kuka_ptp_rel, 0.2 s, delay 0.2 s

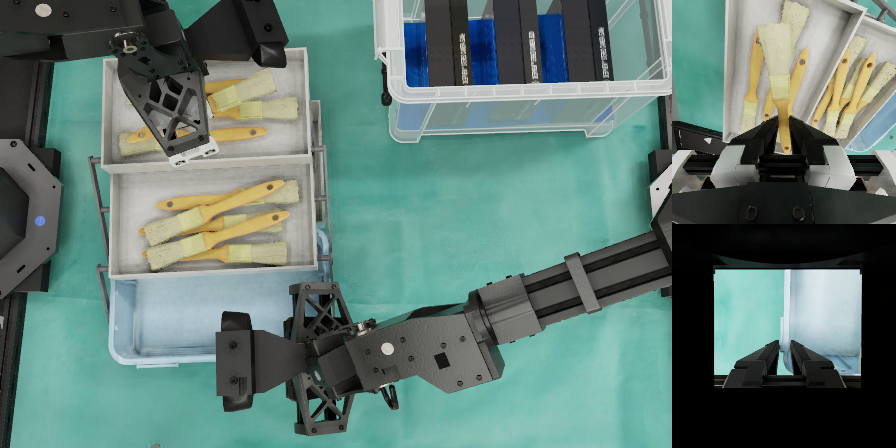R joints 19 33 -7 -10 42 22, -167 67 67, -3 42 -91, 100 6 0, 11. L joints 18 -8 25 -1 73 -3, 90 178 163, 0 1 -100, -93 -36 0, 12. Camera -150 0 799, 18 3 -98, 1 -100 -2

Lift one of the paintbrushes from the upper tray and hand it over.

R: GRIP(5.8)
L: PTP_REL {A1 -0.78, A2 -3.21, A3 -0.07, A4 -0.09, A5 -2.02, A6 -1.96}
L: GRIP(0.0)
